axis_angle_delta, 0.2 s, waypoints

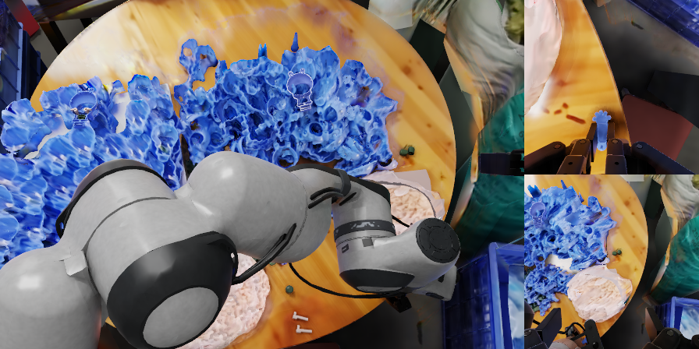R 353 -360 410, 48 2 -88, 0 -100 -2, 88. L 255 -248 13, 0 -1 -100, -93 -36 0, 13. Camera 73 18 965, 44 -2 -90, -4 -100 0

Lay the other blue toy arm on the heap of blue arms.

left position: -0.1 0.4 1.4; rotation: 0.48 0.67 0.57 0.8; gripper: 0.0
